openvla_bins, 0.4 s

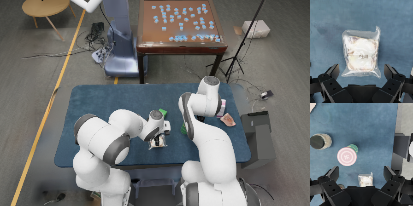R 250 77 1066, 0 54 84, 4 84 -54, 85. L 7 243 1248, -1 55 84, 13 83 -54, 85. Camera 1263, 0 -54 -84

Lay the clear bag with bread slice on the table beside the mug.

128 128 128 128 128 128 255 135 136 138 127 132 134 255
